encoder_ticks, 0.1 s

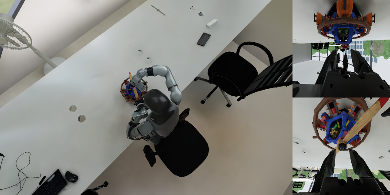R joints -119 -42 91 16 -9 -41 67, 319 -28 182, 26 2 -97, -14 99 -1, 33. L joints -31 33 -35 -57 91 -52 -84, 225 17 156, 80 -34 -50, 39 92 0, 33. Camera -76 196 1235, 23 -20 -95, -68 -74 -1
694,1575,3087,2229,1942,1576,2809,33,1694,2421,1645,1396,3085,1453,1091,33

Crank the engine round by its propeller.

684,1568,3084,2222,1951,1574,2817,33,1694,2423,1645,1380,3062,1454,1067,33
